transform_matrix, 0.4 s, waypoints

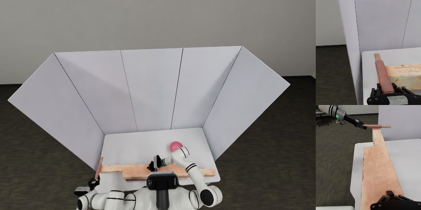R 281 94 157, 1 72 -70, 100 -2 0, 0. L 225 539 161, 87 -2 -49, -3 -100 0, 30. Camera -77 34 1421, 66 -4 -75, -5 -100 1
right matrix: 0.019 1.000 0.014 0.281 0.696 -0.023 0.718 0.094 0.718 -0.004 -0.696 0.157; gripper: 0.000
left matrix: 0.485 -0.028 0.874 0.225 -0.017 -1.000 -0.023 0.539 0.874 -0.004 -0.486 0.161; gripper: 0.030

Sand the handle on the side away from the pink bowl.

right matrix: 0.015 1.000 0.019 0.281 0.701 -0.024 0.713 0.090 0.714 0.003 -0.701 0.154
left matrix: 0.478 -0.030 0.878 0.224 -0.016 -1.000 -0.025 0.533 0.878 -0.002 -0.478 0.160; gripper: 0.000
